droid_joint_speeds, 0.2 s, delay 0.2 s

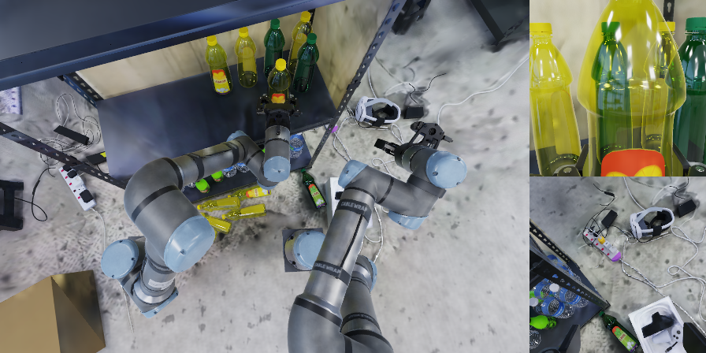R joints -120 -62 -130 -50 100 -1, 302 -578 840, 48 -8 -87, -41 -90 -14, 87. L joints -139 -125 -99 29 134 -10, 522 -220 861, 98 -8 -18, -8 -100 -1, 67. Camera 3 -151 1677, 26 -1 -97, -4 -100 0

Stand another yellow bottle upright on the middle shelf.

[0.00, 0.00, 0.00, 0.00, 0.00, 0.00, 0.00, 0.11, -0.11, 0.16, -0.03, -0.11, 0.04, 0.68]
